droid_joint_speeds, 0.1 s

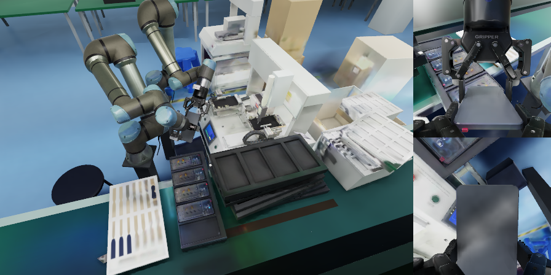R joints 41 -127 137 -79 -58 234, 298 -175 195, 19 58 -79, -95 31 1, 75. L joints 45 -87 129 -163 -135 231, 311 -137 225, -25 -75 -61, -95 31 1, 76. Camera 442 -916 963, -5 66 -75, 100 7 0

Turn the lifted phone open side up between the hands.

[0.00, 0.00, 0.00, 0.00, 0.00, 0.00, 0.55, 0.00, 0.00, 0.00, 0.00, 0.00, 0.00, 0.58]
